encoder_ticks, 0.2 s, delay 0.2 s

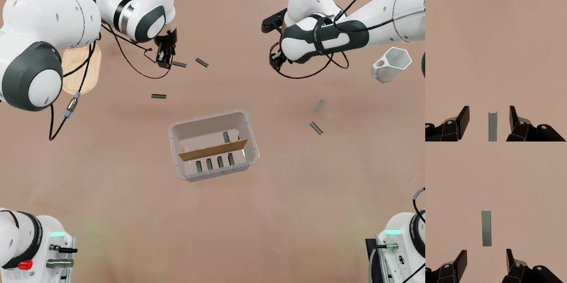R joints 17 40 11 -103 -9 141 1, 575 -216 25, 0 1 -100, 55 -84 -1, 55. L joints -27 46 -4 -90 5 135 -108, 602 177 24, 0 1 -100, 96 -27 0, 57. Camera -93 20 1037, 36 1 -93, -1 -100 -1
2241,2498,2178,881,1941,3655,2059,55,1744,2569,1997,1028,2109,3580,818,57

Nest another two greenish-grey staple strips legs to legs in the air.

2246,2519,2174,898,1938,3659,2062,56,1745,2591,1996,1048,2111,3582,827,56
